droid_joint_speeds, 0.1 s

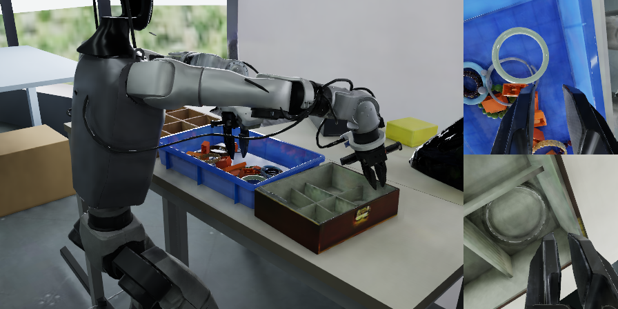R joints -77 -65 80 50 17 16 55, 362 -365 65, 31 -16 -94, 83 -44 35, 10. L joints -95 -4 -67 9 -10 88 -69, 203 -116 94, -4 -16 -99, -98 22 0, 21. Camera -386 -800 454, 59 71 -37, 77 -64 0

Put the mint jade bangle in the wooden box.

[-0.21, -0.19, 0.02, -0.24, -0.06, 0.14, 0.18, 0.88, 0.00, 0.00, 0.00, 0.00, 0.00, 0.00, 0.00, 0.73]
